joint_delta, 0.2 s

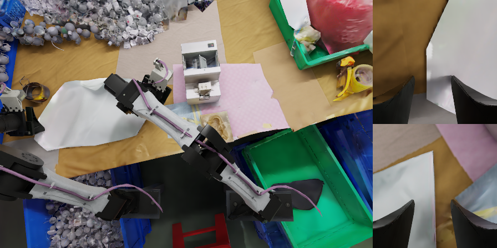R joints 52 147 135 -70 36 84, 375 140 37, 54 -26 -80, -54 -84 -8, 48. L joints 58 130 104 -55 19 57, 263 604 19, 36 -4 -93, -1 -100 4, 49. Camera 116 -3 780, 21 4 -98, 1 -100 -4

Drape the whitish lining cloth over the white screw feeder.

R506507499503514500499 L505494505506511508501
